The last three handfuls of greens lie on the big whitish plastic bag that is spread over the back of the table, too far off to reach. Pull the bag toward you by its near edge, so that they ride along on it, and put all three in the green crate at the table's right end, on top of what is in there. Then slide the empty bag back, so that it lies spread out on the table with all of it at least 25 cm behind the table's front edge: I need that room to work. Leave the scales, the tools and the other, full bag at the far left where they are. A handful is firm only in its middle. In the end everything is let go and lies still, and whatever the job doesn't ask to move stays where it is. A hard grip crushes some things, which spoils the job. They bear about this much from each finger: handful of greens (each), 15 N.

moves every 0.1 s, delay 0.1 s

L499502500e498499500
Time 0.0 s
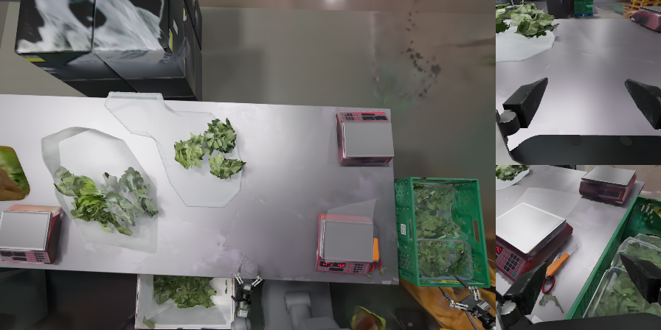C583 R730791154455557569583498556089e725777026 L502831163515528595599500484088e506840008

L494506501498500502500e492495500
L488513501495500505500e482488500
L481519501493501508500e474482501
L474523502491501510500e468476502
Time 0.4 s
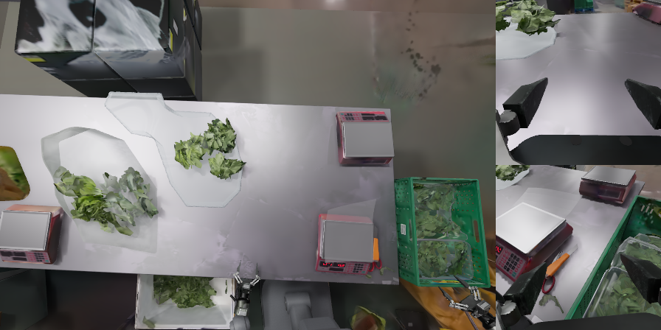C583 R730791154455557569583498556089e725777026 L499835164514534593598505483088e500835009

L467525503490501512500e462470505
L462526504489501515500e458464508
L458525506489502517500e455458513
L456522510488503518500e454453519
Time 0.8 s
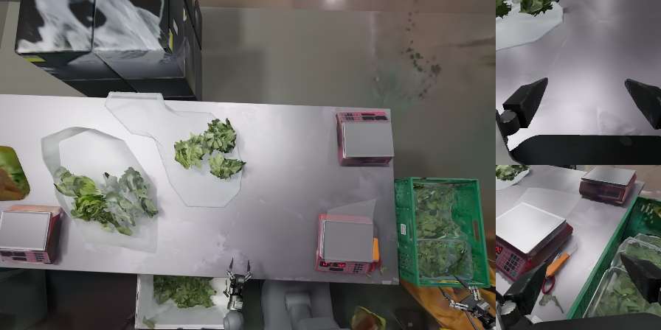C583 R730791154455557569583498556089e725777026 L485844165508549586595522478088e484822013

L453518513488503519500e454450526
L453513518489503520500e457447533
L455509523489504521500e461446540
L460503530490505521500e465445548
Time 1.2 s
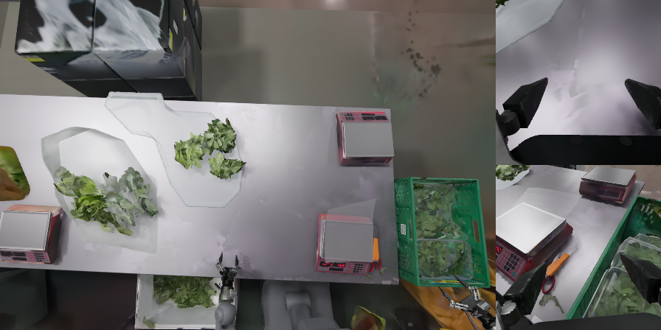C583 R730791154455557569583498556089e725777026 L468849173497563577584543468088e467801025

L466498536491506521500e472446555
L474496542492507521500e479450559
L482494547494508521500e486454564
L492492551495509520500e493458566
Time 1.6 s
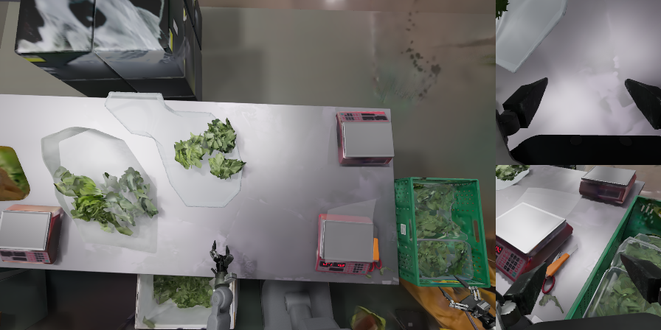C583 R730791154455557569583498556089e725777026 L458847190485569571564562454088e458781048

L503493554495510518500e500464568
L511492556496510517500e506469567
L519494555498509515500e511476564
L525496552499509513500e515481559
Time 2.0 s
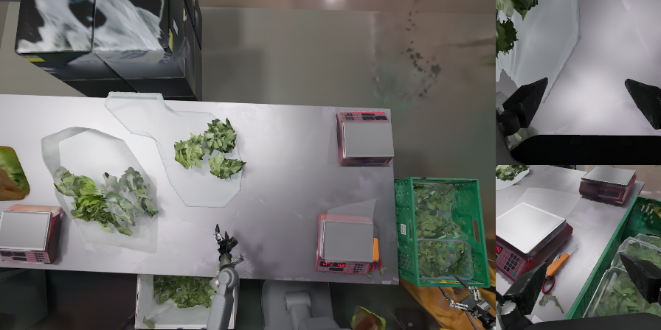C583 R730791154455557569583498556089e725777026 L462843212478568570541572443088e459768074

L529498547499509511500e517485554
L531499542499509510500e518490547
L530500535500508508500e518493540
L527501528500506506500e515496531
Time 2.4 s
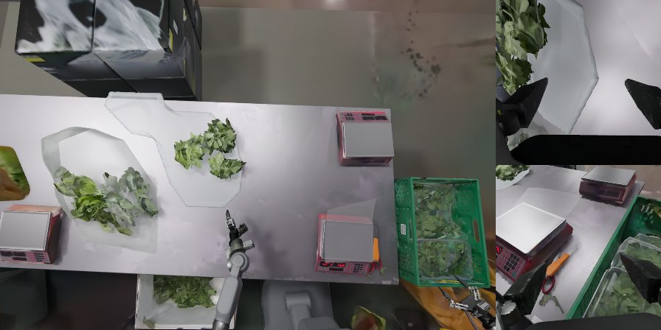C583 R730791154455557569583498556089e725777026 L475842230478565572523576439088e464763093

L519502520500504504500e512498523
L511502511500502502500e507500514
L503501504e503500505
hold
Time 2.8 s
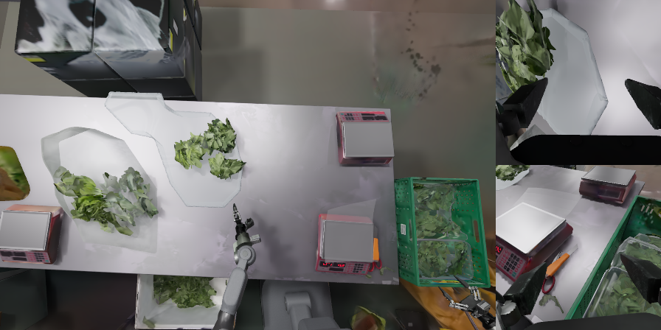C583 R730791154455557569583498556089e725777026 L480843235478564573518576438088e468762101

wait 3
L499504501500498500490
L499507502499497500490
L500506502499498500492
L499504503500497500488
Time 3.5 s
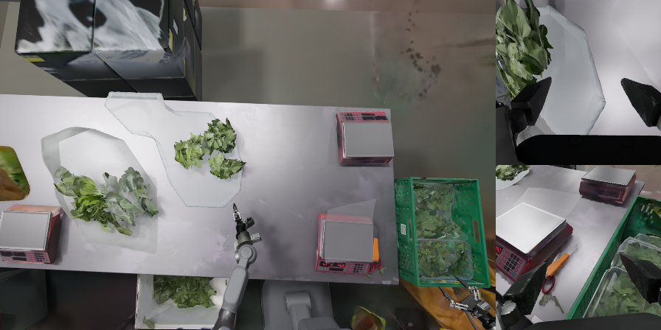C583 R730791154455557569583498556089e725777026 L480845235476565572519576438079e469762103

L498506503500496500490e507496509
L500506502500497500492e507493509
L498504502500498501488
L497504503500497501490
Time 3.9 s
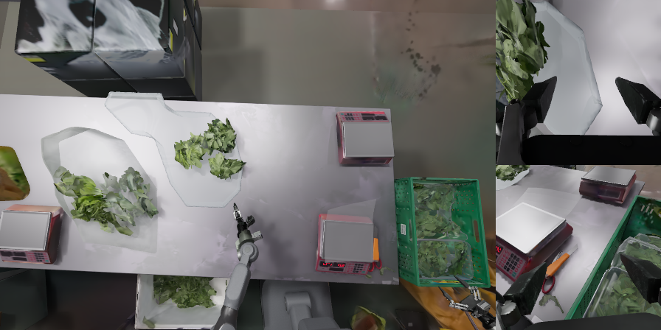C583 R730791154455557569583498556089e725777026 L480847236473565571522576439067e471761106

L498505502500497501492
L499506502500497500487
L499506502500497500489e509494510
L500505503500497500492e510490510
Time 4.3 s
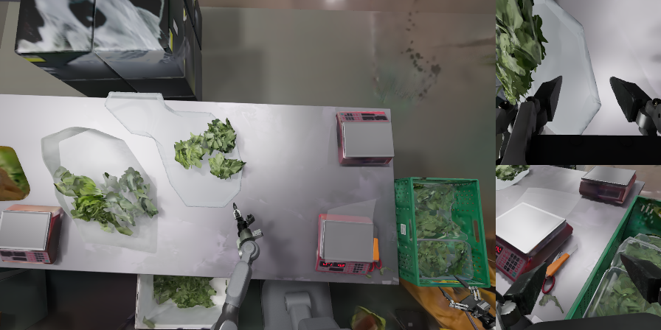C583 R730791154455557569583498556089e725777026 L480850237470565570525576440051e473762108

L498504503500497501488
L496504503500497500490
L498505501500497500492
L499505502500497500487e510493510
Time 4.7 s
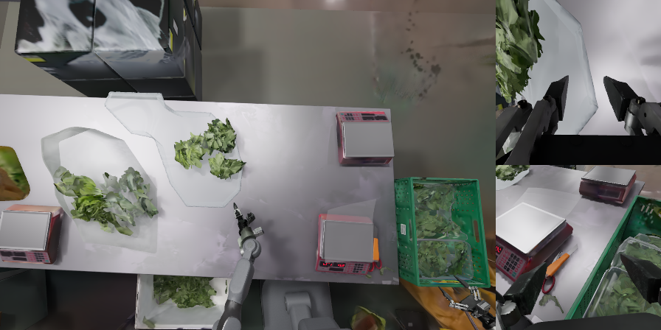C583 R730791154455557569583498556089e725777026 L478851238467565568527576441040e476760112

L501506503500497500489e513490512
L497503503500498501492
L496504501500497501492
L498506501500497500494
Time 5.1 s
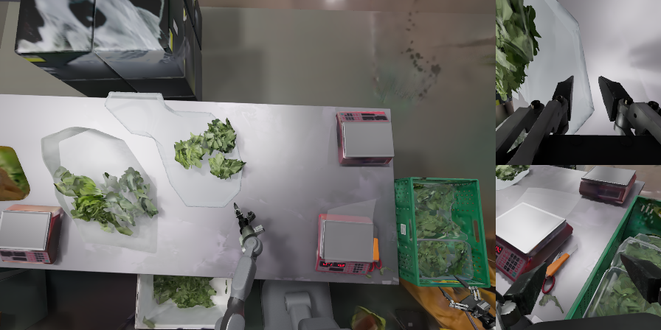C583 R730791154455557569583498556089e725777026 L478853239464565567529576442028e480758115

L501506501500499500495e512490509
L500504501e513486509
L497502502
L497505501
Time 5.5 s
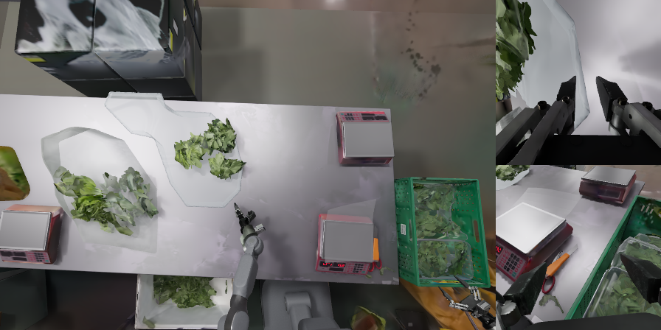C583 R730791154455557569583498556089e725777026 L479856239463565567530576442024e483756118

L499506500
L500508499e512492508
L501508500e515489510
L498504501
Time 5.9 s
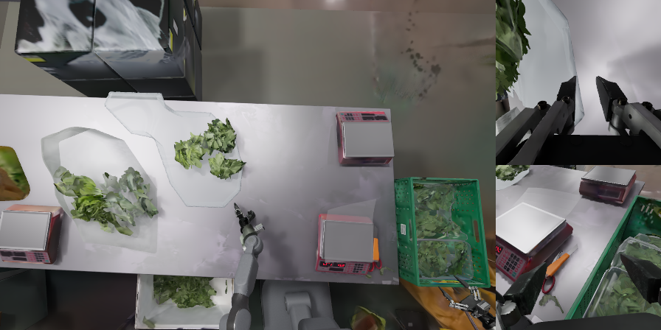C583 R730791154455557569583498556089e725777026 L479859239464565566530576442024e485756120

L497504501
L499506500
L501509499e511495508
L501508500e514493509
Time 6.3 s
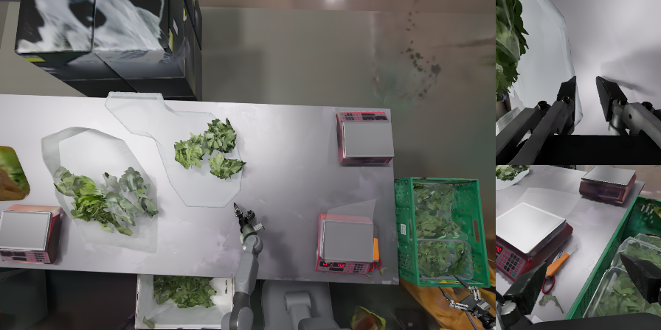C583 R730791154455557569583498556089e725777026 L479862239463565567531576443024e487754122

L500500500500500500500
L500500500
hold
hold
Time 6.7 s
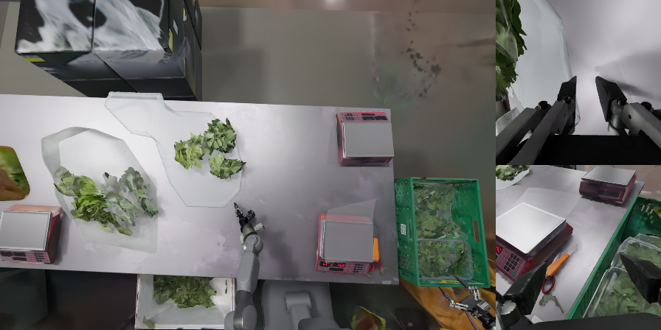C583 R730791154455557569583498556089e725777026 L479862239463565567531576443023e490753124

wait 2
L497500507500501501500
L494500513
L493500510
L493500509e511498507
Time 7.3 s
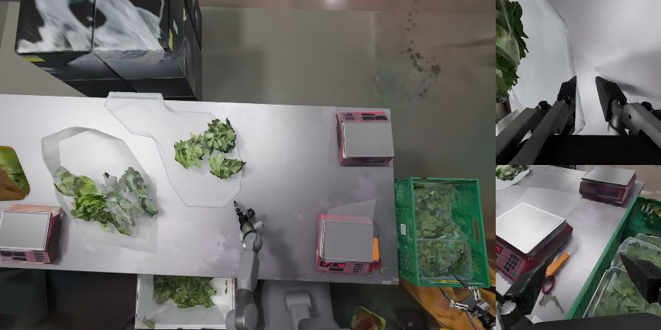C583 R730791154455557569583498556089e725777026 L477861243463564567530576443023e492754125

L494500509e513497508
L494499508
L493500506
L497501504
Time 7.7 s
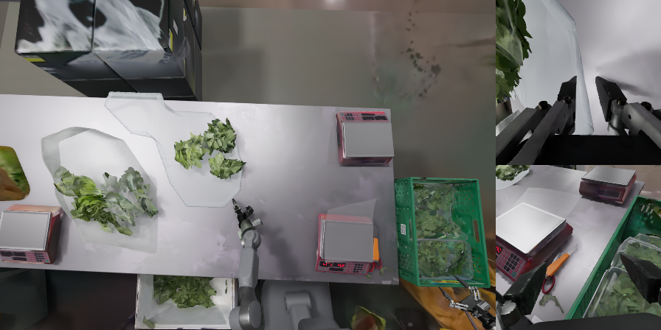C583 R730791154455557569583498556089e725777026 L476861246463564567530576443023e495754128

L497502504500500500493
L497503505500500500493e508501505
L497504504500500500487e509500506
L497503503500500501491
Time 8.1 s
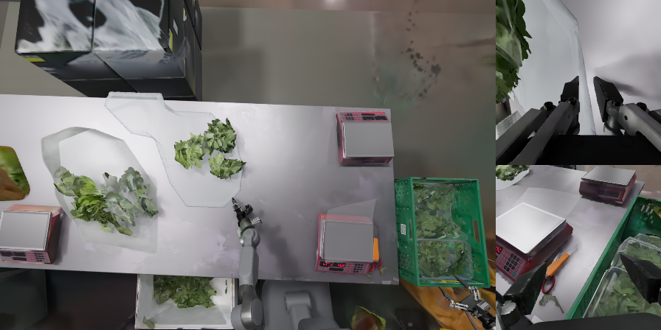C583 R730791154455557569583498556089e725777026 L475862248464565567530576443015e496754129

L497502501500500501485
L498501501500500500489
L498501500500500500490
L499501500500500500490
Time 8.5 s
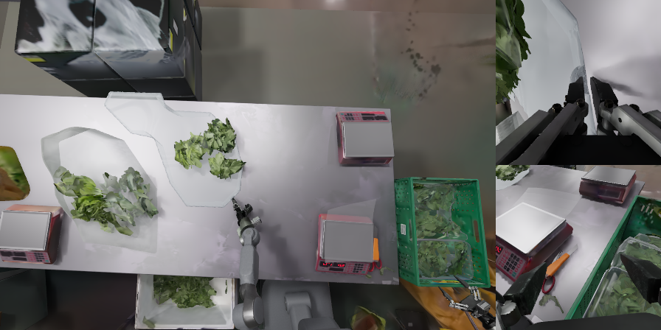C583 R730791154455557569583498556089e725777026 L475863248463565567530576443010e498754130

L499501500500500500490
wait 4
L511499498499502500490
L523498496497503499490
L536497495496505498490
L544497496496505498490
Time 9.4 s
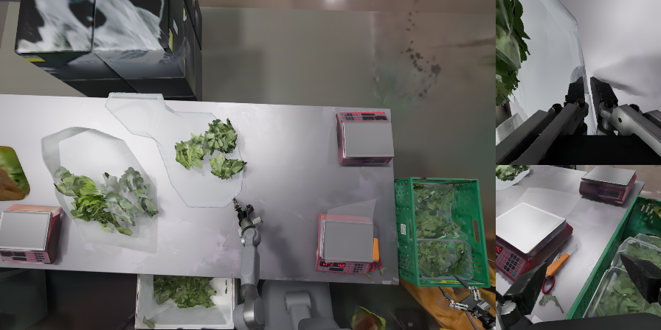C583 R730791154455557569583498556089e725777026 L480862247466567566529575440010e499753130

L532498497498504498490
L533498497499504498490
L535498495499504499490e513489503
L532498497499504499490e515489504
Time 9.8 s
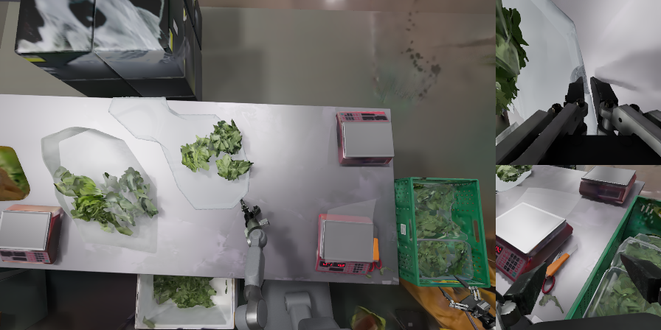C583 R730791154455557569583498556089e725777026 L491862246469569566528573437010e502750130

L533498496500504500490
L532499494500504500490
L530500495499504500490
L532499495500503499490
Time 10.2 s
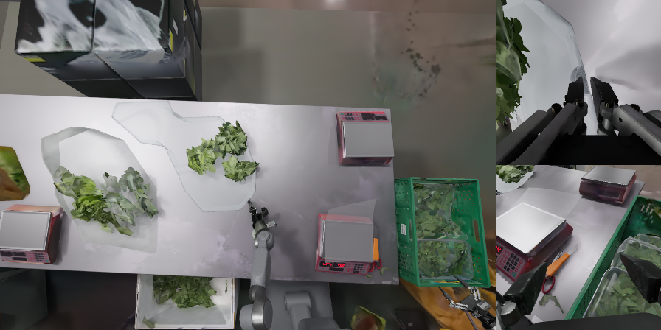C583 R730791154455557569583498556089e725777026 L502862244472569567524573436011e506747132

L536499493500503499490
L533500494500503499490
L533500493500504500490
L535500491499503500490e515493503
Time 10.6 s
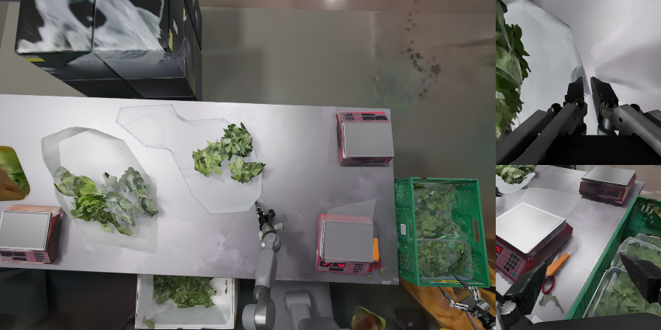C583 R730791154455557569583498556089e725777026 L511862242473568569522573436011e509745132

L532500493499503499490e514492503
L533499493499504499490
L533500490
L530500492
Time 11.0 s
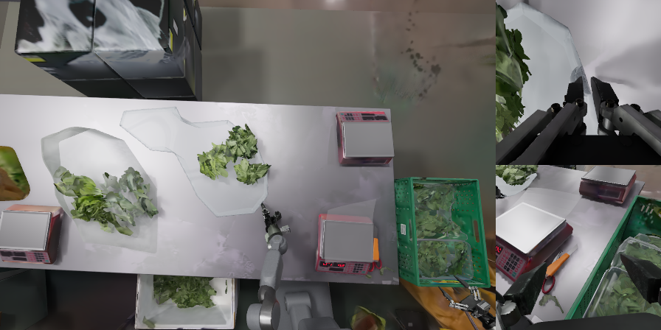C583 R730791154455557569583498556089e725777026 L522862240475569569521573435011e513744133

L533500492500503499490
L534499490500503500490
L531500491
L533500490
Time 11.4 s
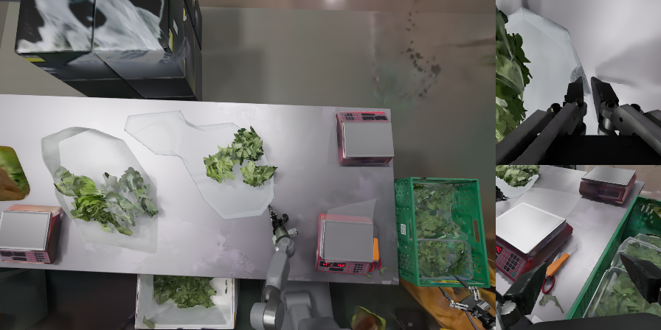C583 R730791154455557569583498556089e725777026 L534862237478568569519573434011e517743135

L534499488
L531500491499503499490e516495503
L531501490500503499490e516495502
L531500487
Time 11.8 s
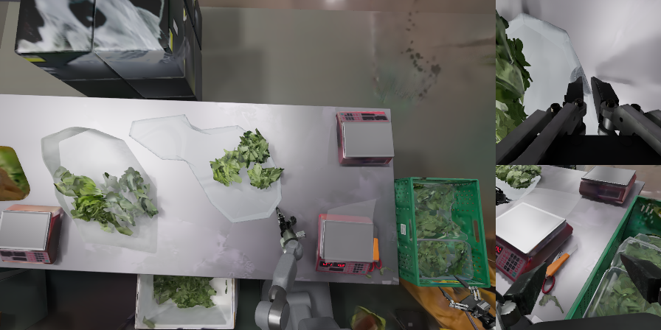C583 R730791154455557569583498556089e725777026 L543862234478568570519573434012e521742136

L528500489
L527500491499502500490
L523500491
L527501490
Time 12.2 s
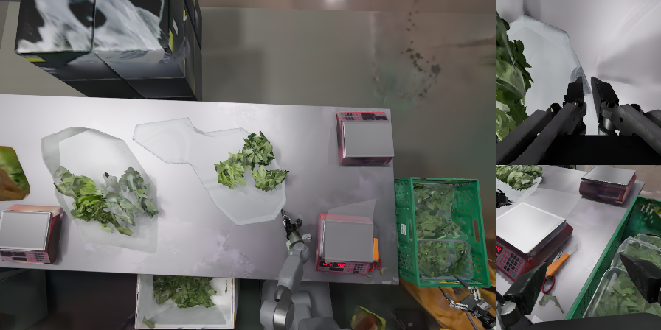C583 R730791154455557569583498556089e725777026 L552861231478568570518573434012e525742137

L522501491
L518501492
L515501493
L514501494499502499490
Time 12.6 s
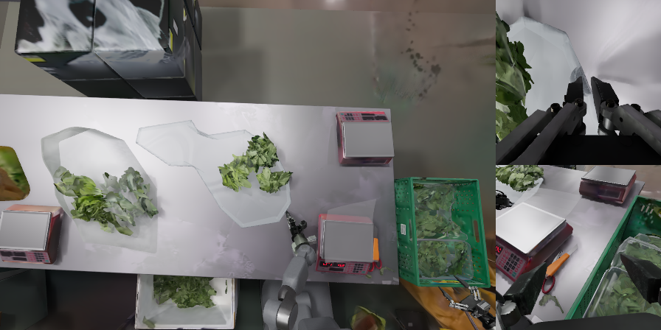C583 R730791154455557569583498556089e725777026 L558861229478568570518573434012e529742137

L513501495e509496500
L513501494e510496500
L513500494
L511500495
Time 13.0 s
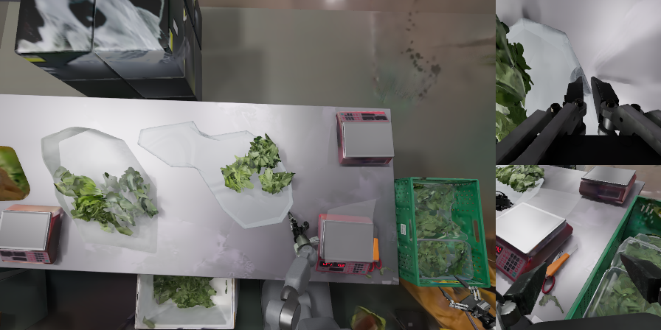C583 R730791154455557569583498556089e725777026 L560862228479568570518573434012e531742138

L510500495
L507500496
L505500497
L505500497
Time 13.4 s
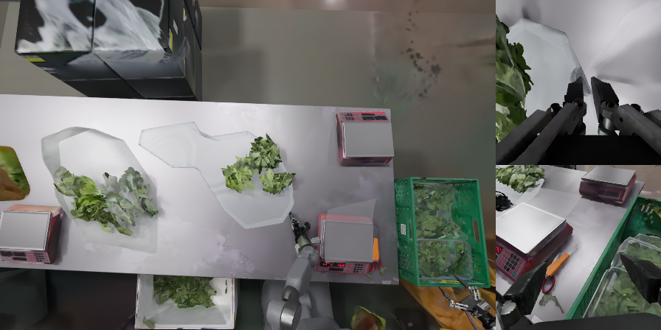C583 R730791154455557569583498556089e725777026 L562862227480569570518573434012e531742138

L505500497
L504500498
L502500499
hold
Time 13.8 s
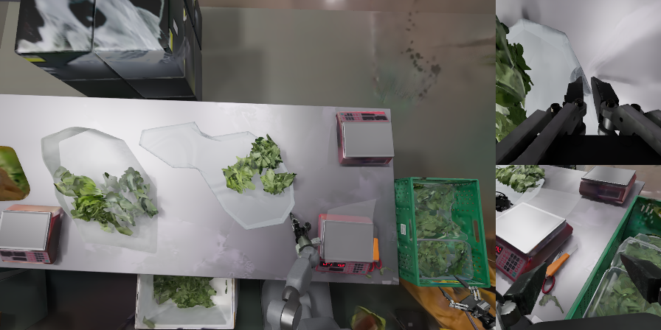C583 R730791154455557569583498556089e725777026 L563861227480569570517573433012e532741138

hold
L501500500500500500514
L501500500500500500507
L500500500500500500505
L497499502
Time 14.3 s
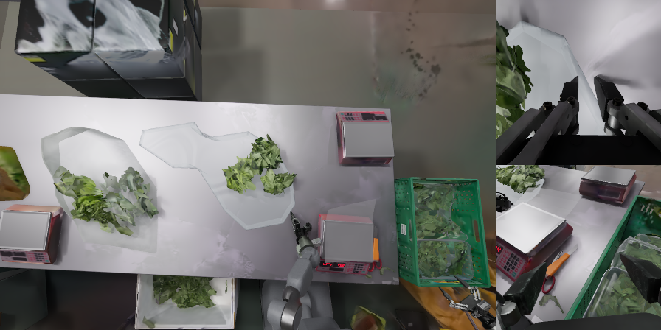C583 R730791154455557569583498556089e725777026 L564862226481569569517572433019e532741138

L497499502
L497499502
L499498497501500500505
L501497491501500500505
